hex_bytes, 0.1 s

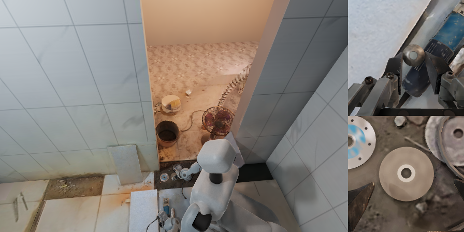R 24 1767 861, -26 89 37, 80 -1 60, 97. L -100 1634 424, -29 89 35, 77 0 64, 27. Camera 1768, 0 72 70, 100 0 0

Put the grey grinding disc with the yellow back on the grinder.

80D7F68207D07F484D087800800800800800800E24
